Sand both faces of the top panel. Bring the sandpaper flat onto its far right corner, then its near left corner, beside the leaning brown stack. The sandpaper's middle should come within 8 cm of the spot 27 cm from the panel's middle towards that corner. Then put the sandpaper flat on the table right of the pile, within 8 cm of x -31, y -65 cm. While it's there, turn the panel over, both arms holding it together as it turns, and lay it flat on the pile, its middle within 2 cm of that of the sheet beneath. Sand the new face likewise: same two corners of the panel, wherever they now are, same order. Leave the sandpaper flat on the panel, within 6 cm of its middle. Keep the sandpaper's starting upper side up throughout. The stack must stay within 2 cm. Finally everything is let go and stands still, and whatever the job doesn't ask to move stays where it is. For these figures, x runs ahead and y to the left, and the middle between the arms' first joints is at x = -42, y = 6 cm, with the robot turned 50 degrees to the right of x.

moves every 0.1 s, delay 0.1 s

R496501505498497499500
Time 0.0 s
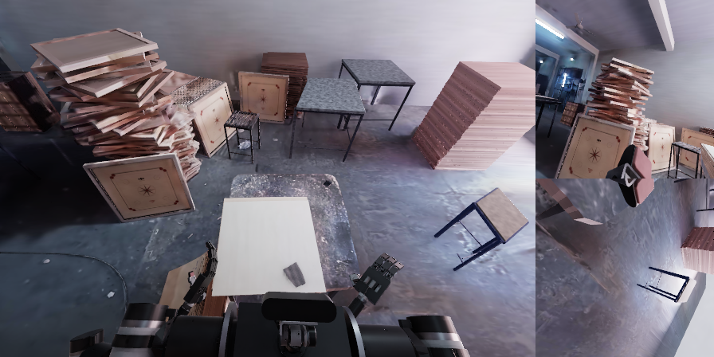C548 R640798348504537593600498496117e641791242 L401798358501561579496579439122e339764251

R491502510497495498500
R482503520495489496500
R473504529492484494500
R464502534491480493500
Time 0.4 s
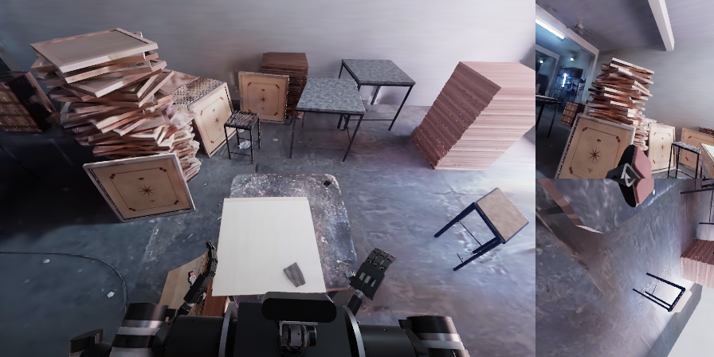C548 R634799355494544590599494510117e643791245 L401798358501561579496579439122e339764251

R457501537491477493500
R453498533492475494500
R450496528493475495500
R447494519494475496500e511499517
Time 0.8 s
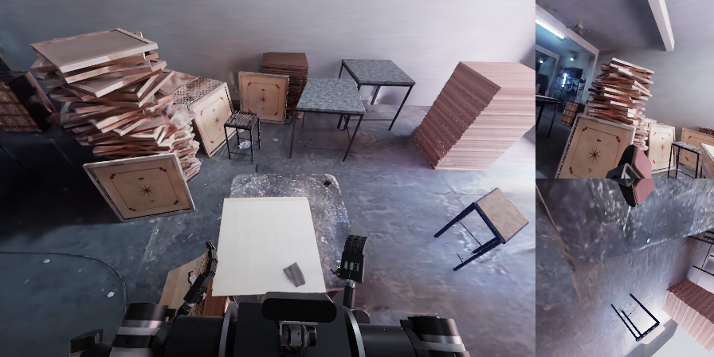C548 R615800370469558576588488545117e649791253 L401798358501561579496579439122e339764251

R444492513495474497500e512498518
R444494503495474500500
R444494496495475501500
R445496488494476502500
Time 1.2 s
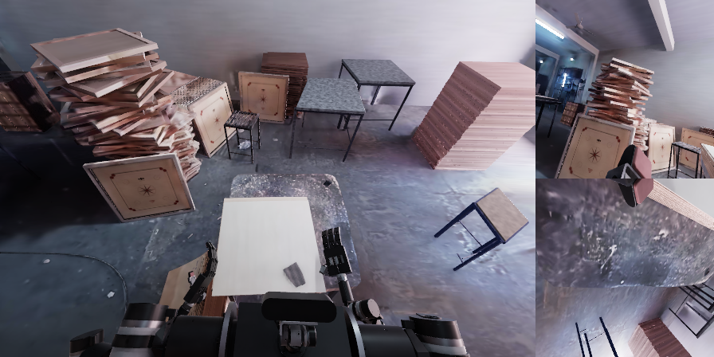C548 R591798374445565553563491577117e656790263 L401798358501561579496579439122e339764251

R446498483494476504500
R449501476492477505500
R452503470491478506500
R459502470491481507500e511492519
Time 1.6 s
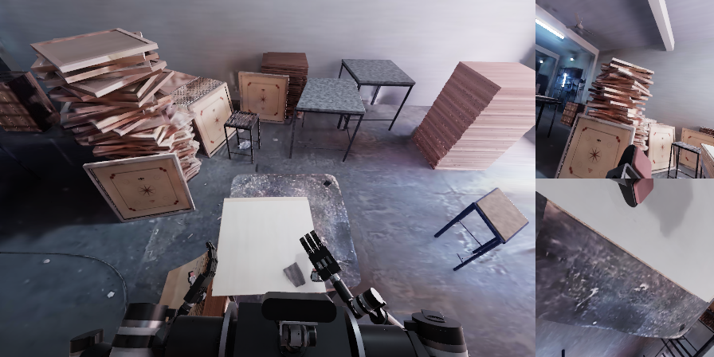C548 R567798365427565522532504595117e664786276 L401798358501561579496579439122e339764251

R466503473491485507500e507494514
R477502481493490505500
R487501488496494503500
R494500494498497502500e500500499
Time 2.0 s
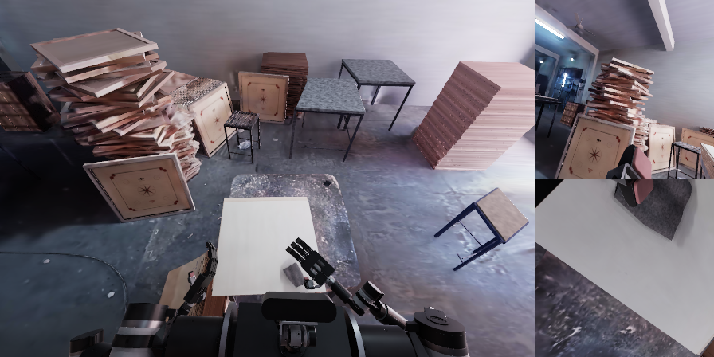C548 R554799355419559500512517598117e668783283 L401798358501561579496579439122e339764251

hold
hold
hold
hold
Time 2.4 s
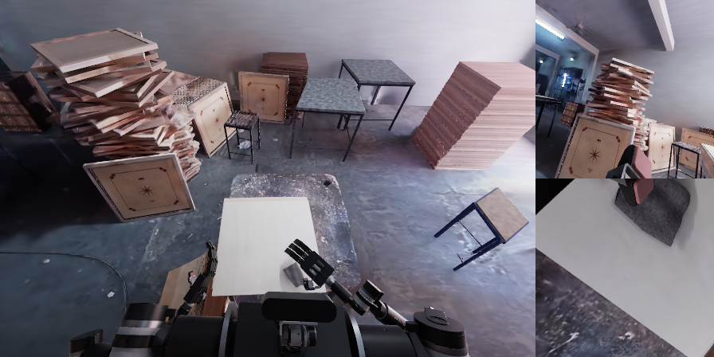C548 R553799354418558498510518598117e668783282 L401798358501561579496579439122e339764251

R499502496500501500500
R497504491501502500500
R494508482500504500500
R491512475500506500500
R492516477500505500494e476513447
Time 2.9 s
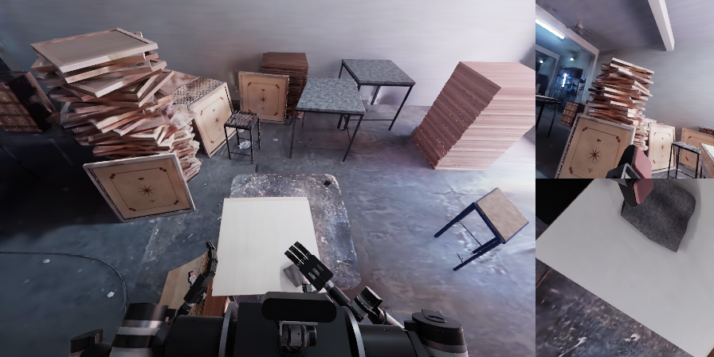C548 R551802349419558502515517597117e663786273 L401798358501561579496579439122e339764251

R493519481499503500494e480508452
R497519489498502501496
R499516496499501501494
R500510500
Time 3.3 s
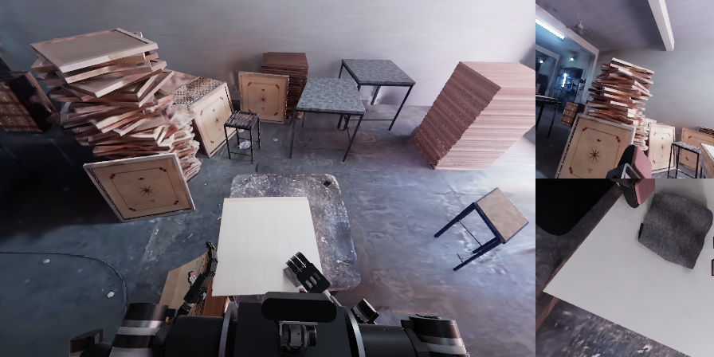C548 R549809343419558505519517597106e656790257 L401798358501561579496579439122e339764251

R500506500
R500503500500500500490
R500501499500500500490
hold
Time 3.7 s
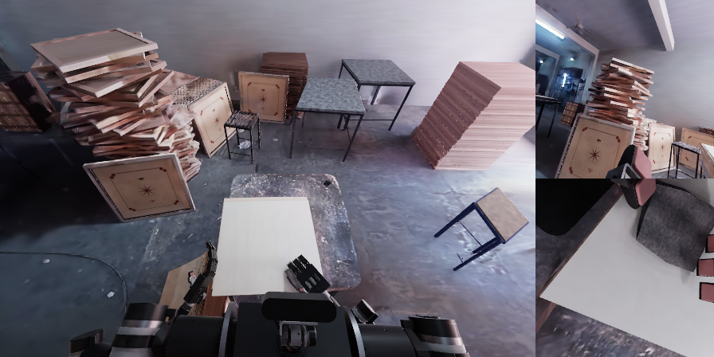C548 R549811343418558506519517597095e655790255 L401798358501561579496579439122e339764251

R500500500
R500496500
R500493500e497501498
R500493500e496501497
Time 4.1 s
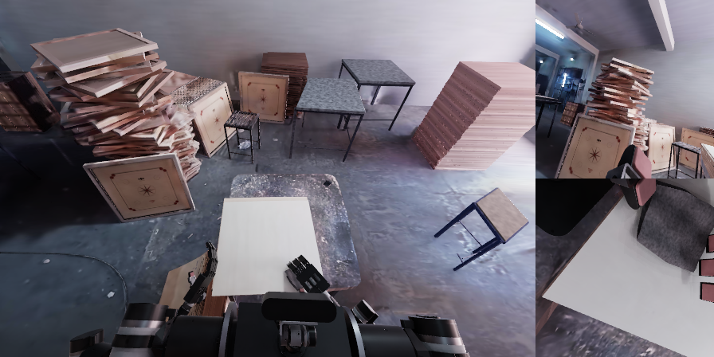C548 R549810343419558506519517597095e655790255 L401798358501561579496579439122e339764251

R500494500
R500496500
hold
hold
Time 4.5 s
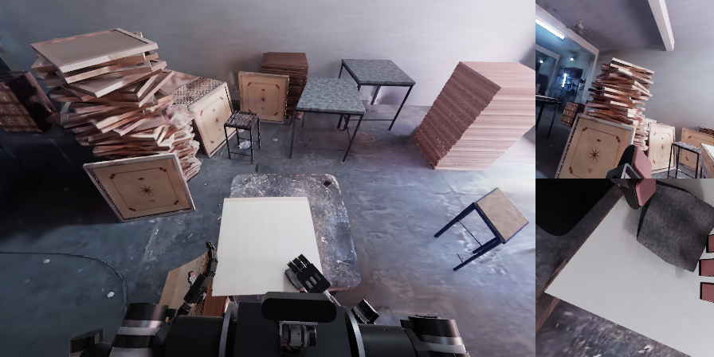C548 R549808343419558506519518597095e655790255 L401798358501561579496579439122e339764251

hold
R500500503 L499500505499500502495
R500500505500498500500 L498501510499500503495
R500499512500497500500 L496501521498501506500
R501499518500497499500 L494502530496501509500e504503499
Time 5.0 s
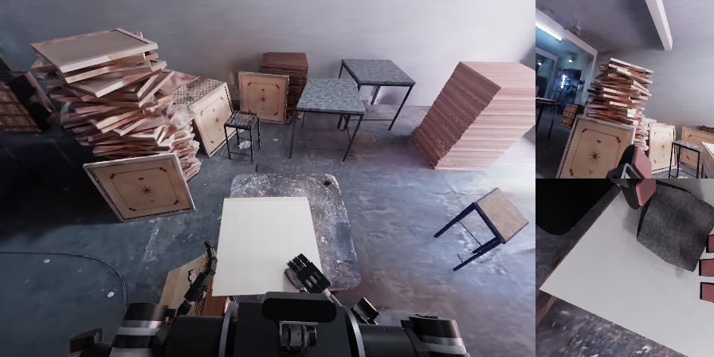C548 R549808345418558504517518597095e656790259 L400799361499563578493578437117e339764252

R500499529 L493501538495501509500e505505501
R500499539 L492503542494501509500
R500499549501503500500 L494502545493502506500
R499499556501506500500e481501530 L496503545491502503500
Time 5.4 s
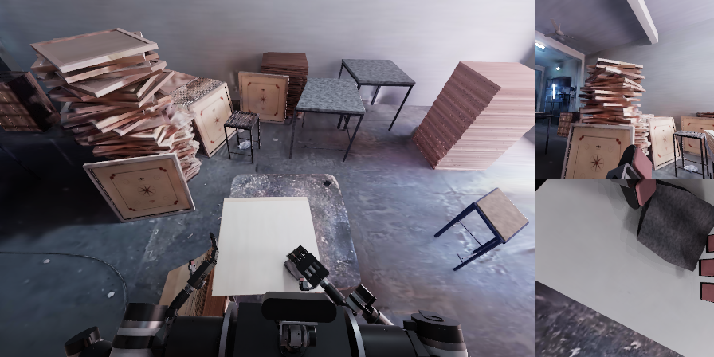C548 R550808358419558503516518597095e657789274 L399800378492569572481570431117e340765255

R498499559500507500500 L498502543490501498500
R498499560500507501500 L500502542490501494500
R499498560500507501500 L502502541489501491500
R499499560500507500500 L502500540488500488500
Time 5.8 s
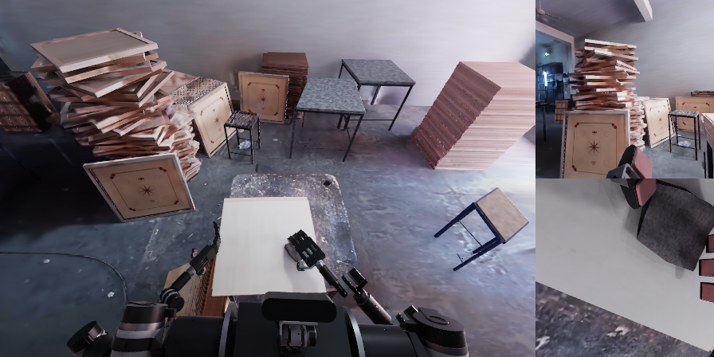C548 R550809384419558511526518595095e649788287 L399803396497580560482559421117e344770264

R498498561501506500500 L503499537487498484500e534525519
R498498561501505500500 L505498535487497481500e535523525
R499498561500505500500 L505497533487495479500
R499499561500505500500 L506496531487495477500
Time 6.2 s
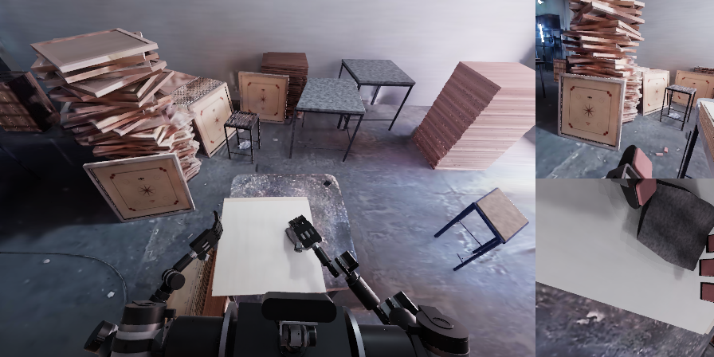C548 R551808410421558519535517592095e640784303 L401804411517589541497542409117e357779273

R499499557500505500500 L507495528488494477500
R499499553500504500500 L507494526488493477500
R499500547501503500500e481478531 L507494524489492476500
R499501541501503500500 L506493523489491476500
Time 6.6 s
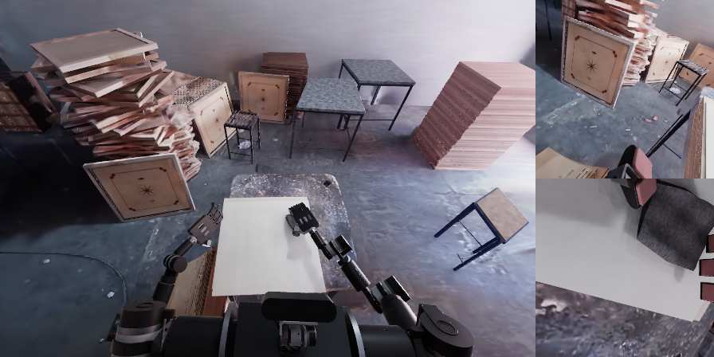C548 R551809433422557524541518590095e630776317 L404802422545585526518520404117e370783286

R500502531 L507493521489491477500
R499503523500501500500 L508493519490491477500
R500504514 L507494516491493479500e520498523
R499504507 L506494514492494482500e516497520
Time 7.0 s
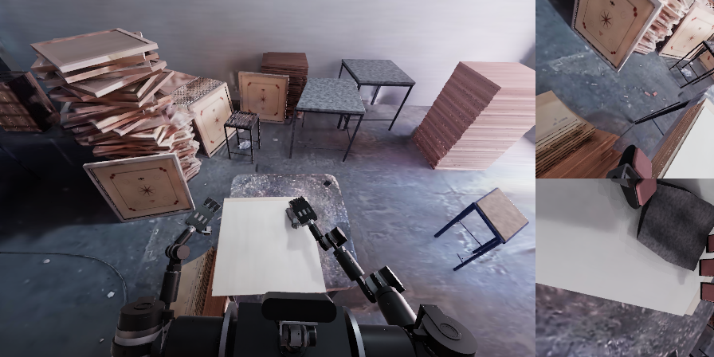C548 R552810446423558526543517589095e624769325 L408800430570568520533493406117e382785297

R500504503 L504496509495495489500
R500503501 L504498505497497494500
R500503500 L502499502498499497500
R500502500
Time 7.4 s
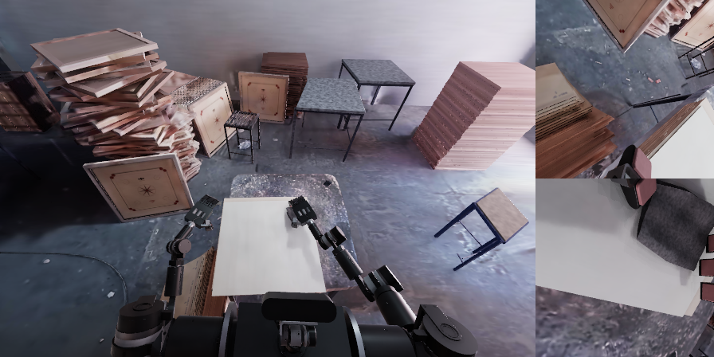C548 R551811447423558526543517589095e622769325 L409799433579559519536481409117e387784302

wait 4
R500500500
R499499499
R498497497
R496495496
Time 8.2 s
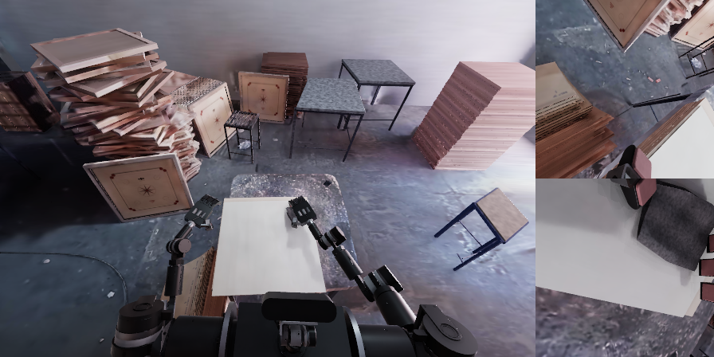C548 R551811447423557526543517589095e622769325 L409799433579558519536480409117e388784302

R491494489500498500500
R485493482500497500500
R478495472500495499500
R470497464500493500500
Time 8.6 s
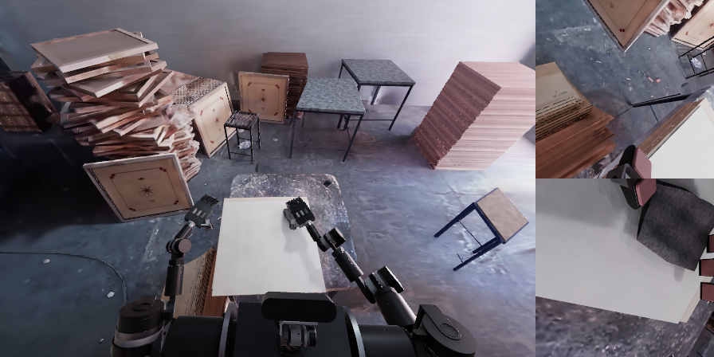C548 R546808441422558524540517590095e624770323 L409799433579558519536480409117e388784302

R465500457499492500500
R463502453499492500500
R461502452500491500500
R461502451500491500500
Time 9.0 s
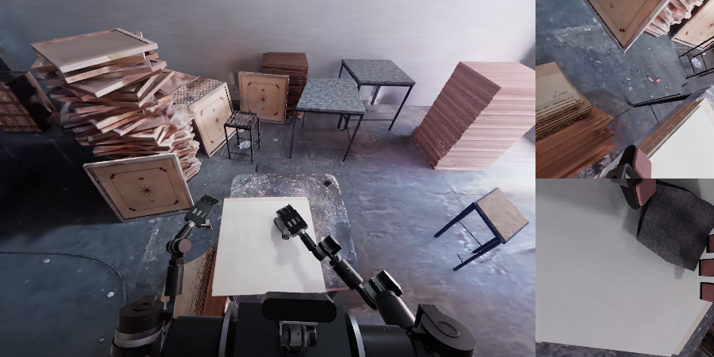C548 R530808423420558514529517594095e624774319 L409799433579558519536480409117e388784302

R461501452500491500500
R460501452500490500500
R460501452500490500500
R461501452499491500500
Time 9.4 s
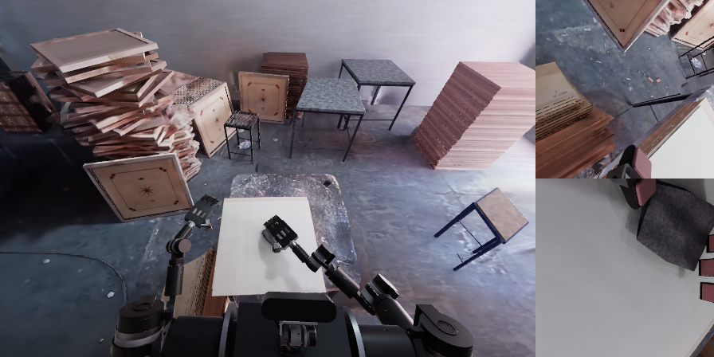C548 R513808403419558503516517597095e621778314 L409799433579558519536480409117e388784302

R460501452499491500500
R460501452500490500500
R460501452500490500500
R460501452500490500500
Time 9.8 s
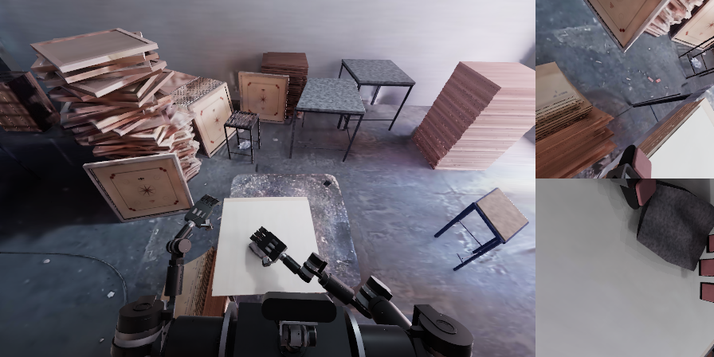C548 R496809383419558491502518598095e615779311 L409799433579558519536480409117e388784302

R461500453500490500500
R462501455500491500500
R465502459500492500500
R468502462499492500500
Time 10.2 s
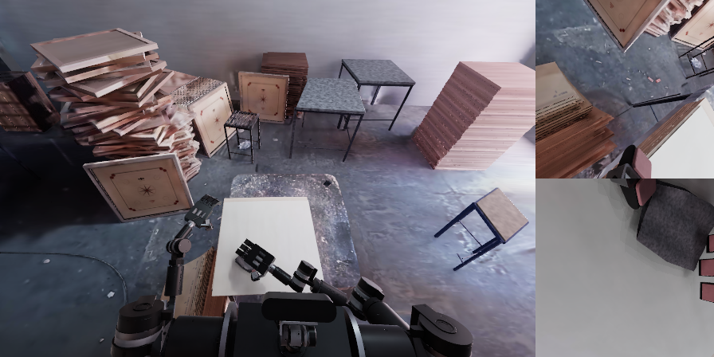C548 R479809364421558480488518598095e607779308 L409799433579558519536480409117e388784302

R475503470500494500500
R480504477500495500500e486501489
R486505484499497500500
R491505489499499501500
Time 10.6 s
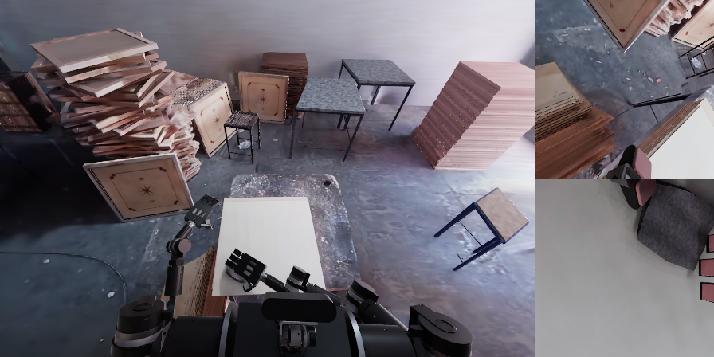C548 R468811353424559473480518596095e601778306 L409799433579558519536480409117e388784302

R496505494
R499504498
R500503500
R500502500
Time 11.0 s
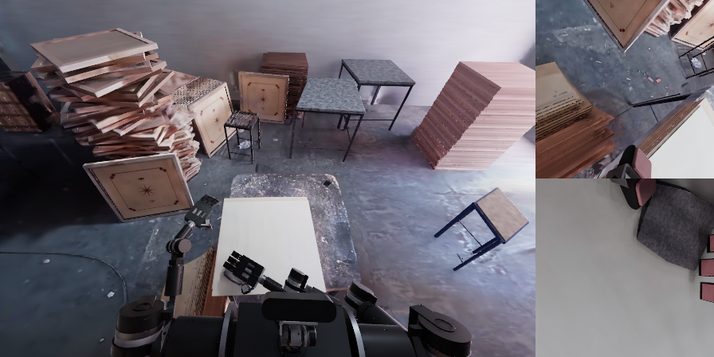C548 R467812351423558472479518596095e599779303 L409799433579558519536480409117e388784302

hold
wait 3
R500500500 L501503500
R500499499 L502506501
R504497500 L505513501
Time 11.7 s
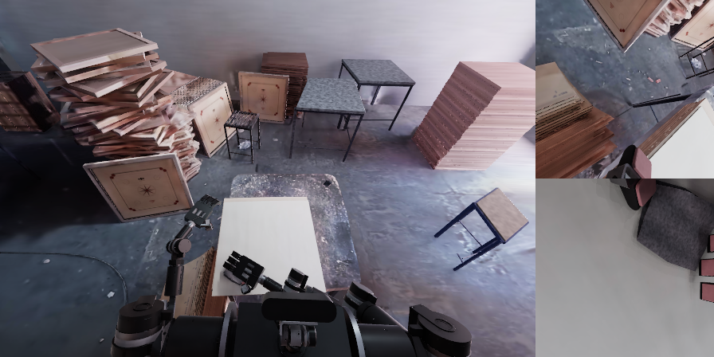C548 R466812351423558472479518596095e599779303 L409799433579558519537480409117e388784302

R507494502 L507519500
R519493507500502500500 L509523500
R529492511500504500500 L511524500
R543494516500507500500e531515487 L512520500
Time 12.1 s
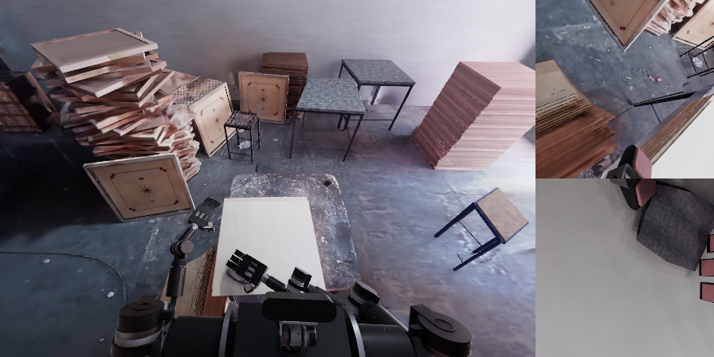C548 R472810352423558474481518596095e604780303 L412807434579559519537481409117e389785301

R554495520500509500500e537517482 L512515500
R561498521499510500500 L512509500
R563497523500510500500 L513505500
R564498524500510500500 L512502501
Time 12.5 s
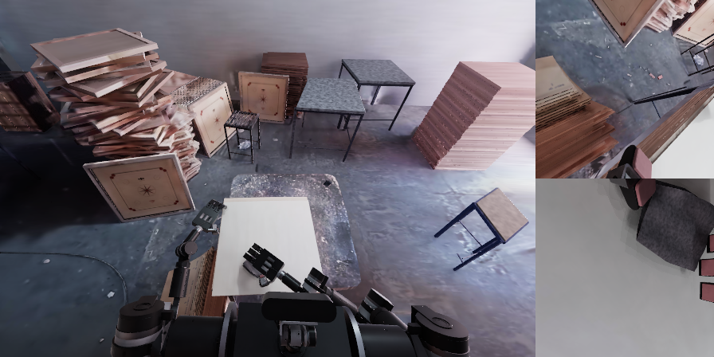C548 R496807360420558484494518598095e619786297 L418813434579558519537480409117e391786300

R564498524500511500500 L511500500
R564498524500511500500 L507500500
R563498524500510500500 L505500500
R563498524500511500500 L503500500
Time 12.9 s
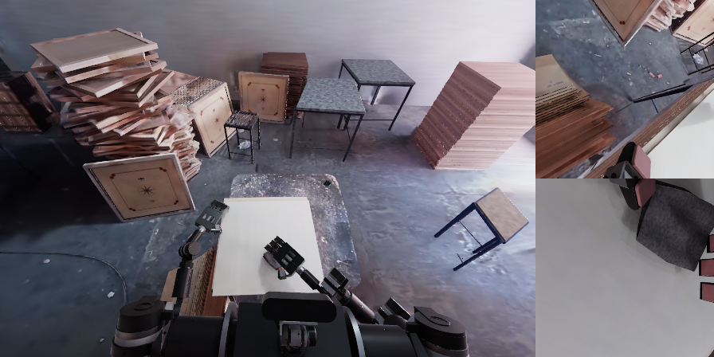C548 R523806370419558497509518598095e635789291 L421813434579558519537480409117e394786300

R563498524500511500500
R563499525500511500500e535496492
R563500526500512500500e532495492
R563501526501512499500
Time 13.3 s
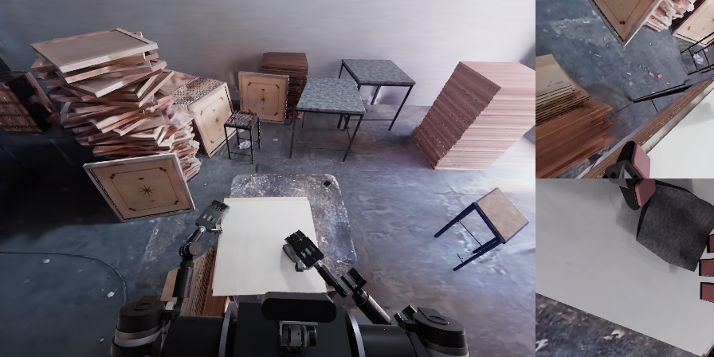C548 R550805380419557510525518595095e649788285 L421813434579558519537480409117e395786300

R562501526501512500500
R561501526500513500500
R561502526500513500500
R561502526500513501500
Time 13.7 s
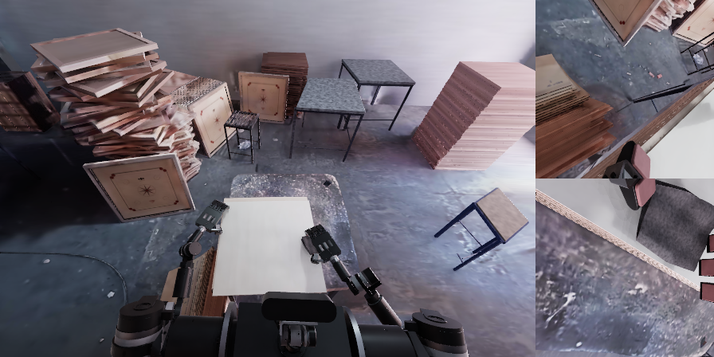C548 R576805390422557526542517589095e658787280 L421813434579558519537480409117e395786300

R561502526500513500500e518494497
R559504525500512500500e518493499
R558505525500511499500
R550516518500508500500
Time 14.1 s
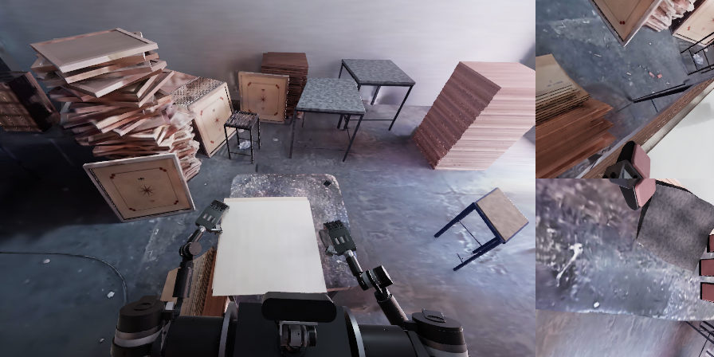C548 R602807400428557540558518579095e664785277 L421813434579558519537480409117e395786300

R542525513500506500500
R529537506499504500500
R517542502
R508539499
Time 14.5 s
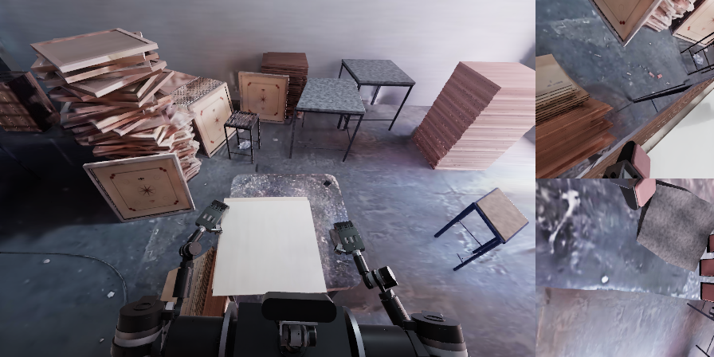C548 R618818405431556545564518575095e665785273 L421813434579558519537480409117e395786300

R504532499
R501521499
R500513499
R499507500
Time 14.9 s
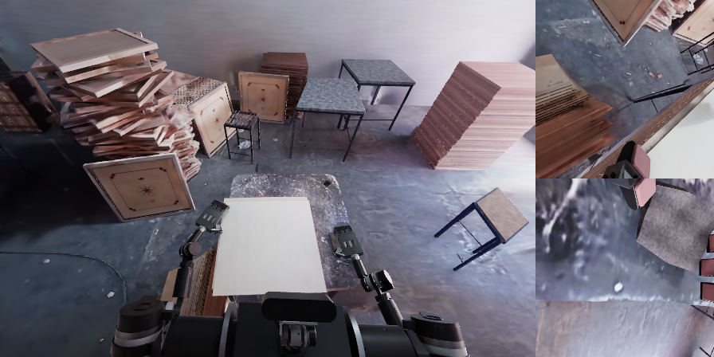C548 R619830405431557545564518575095e659788270 L421813434579558519537480409117e395786300

R500504500
hold
hold
hold
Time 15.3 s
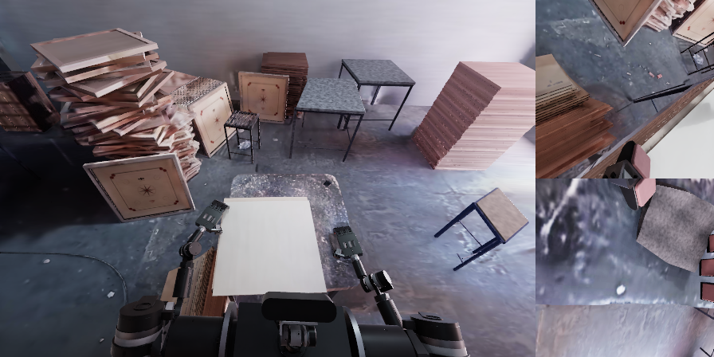C548 R619831405431557545564518575095e658788269 L421813434579558519537480409117e395786300

hold
R499500500500500500506 L502500500
R499499500500500500506 L504499500
R500495500500500500511 L511499499
R500490500500500500509 L518500498
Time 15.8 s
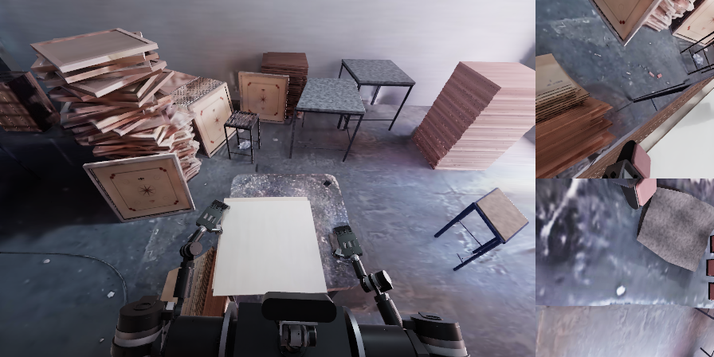C548 R619831405431557545564518575104e658788270 L423813434579559519537480409117e396786300

R500479500501500500509 L524501496
R500471500501500499505 L526500496500501500500
R500464498501498498500 L527500496
R500459496502497498500 L526500496
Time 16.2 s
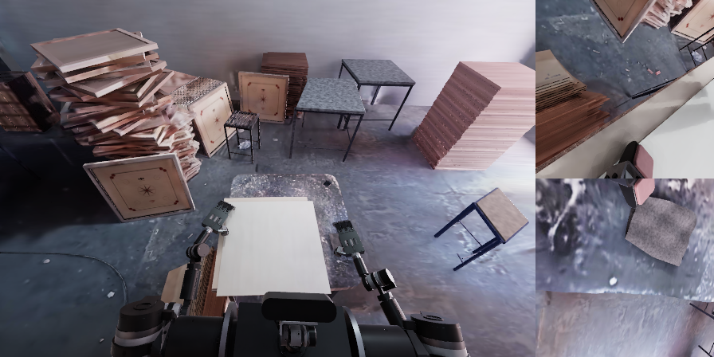C548 R619821404431557545564518575115e664786270 L433813432579559519536480409117e404787299

R503466488506493493500 L522500497
R503476480510489489500 L518500497
R504491466514484486490 L511500498
R505500457517481483490 L504500499
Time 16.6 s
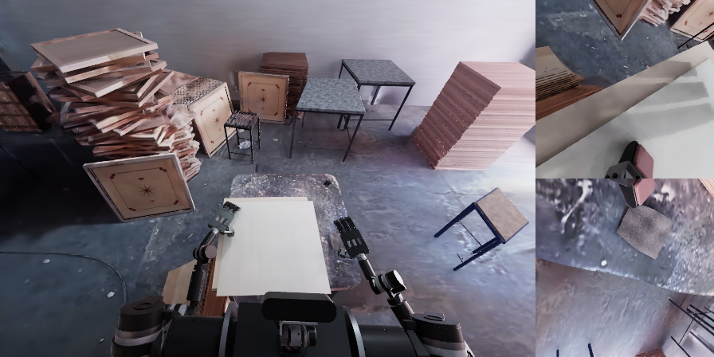C548 R619808398432560543554500584110e675781266 L441813430579559518536480409117e411787297

R506507448518482482494 L497498500e494500500
R504507444519483482493 L493496500
R502508438518484484495 L485487500
R499507436519484485493 L480478499
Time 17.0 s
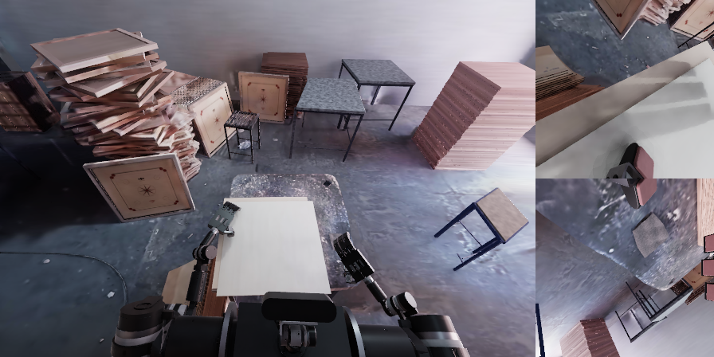C548 R620809376439566543523463590095e673778240 L440811430579558518535480409117e409787298

R495508434519486487494e483490454 L473468496
R491508433519487488493e483490461 L470461493
R483507435519489490496 L466461485
R477507437518489493494 L464463478
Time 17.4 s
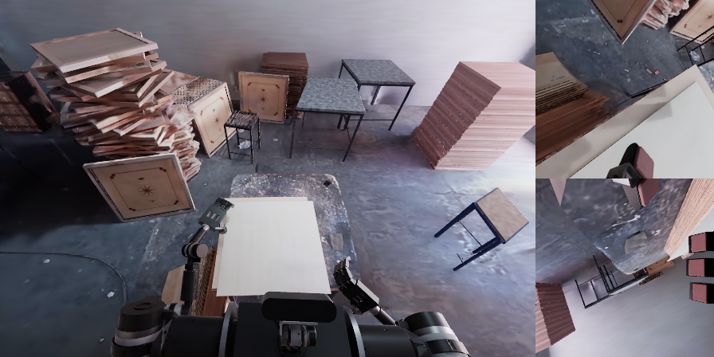C548 R615810348443564551493435575082e667774222 L429797427579558518535480409117e404787298

R467505442517489495492 L465467475
R460504446516490497491 L467468475
R459503457514491499500 L476478482
R461503466511493500500 L484486489
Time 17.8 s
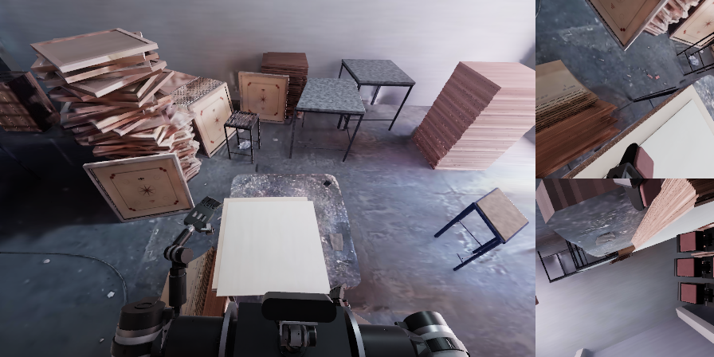C548 R600812324439555558477418553071e661773217 L415784418579558518536480409117e396787296

R471501479508496500500 L492494494
R481500488505497500500 L497498499
R491500495
R497500499
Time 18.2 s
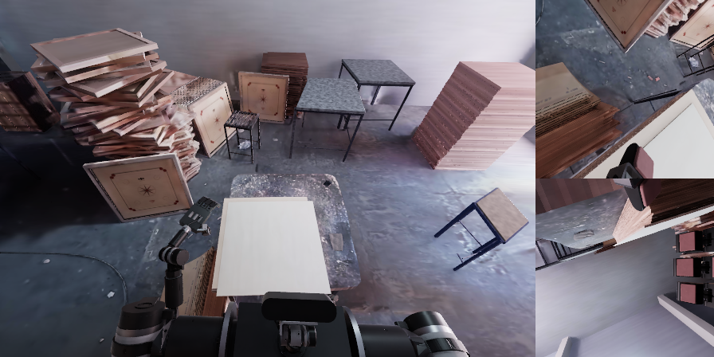C548 R589812316436549559474413543070e656776217 L413781416579558518536480409117e393787295

hold
hold
L502506505
L505512510
L510524519
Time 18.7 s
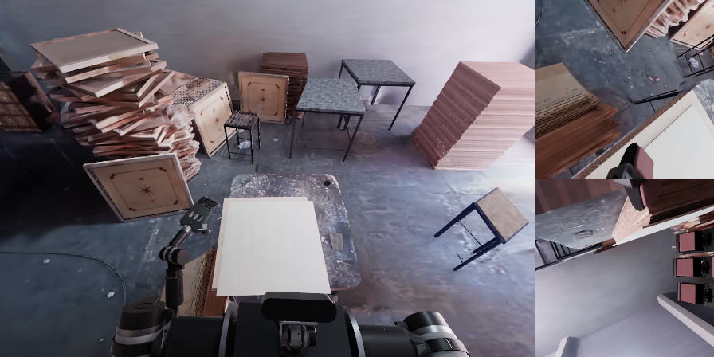C548 R589812316436549559474413543070e656776217 L413783417579559518536480409117e393787296

L514535528
L517540531
L517541532
L517538525
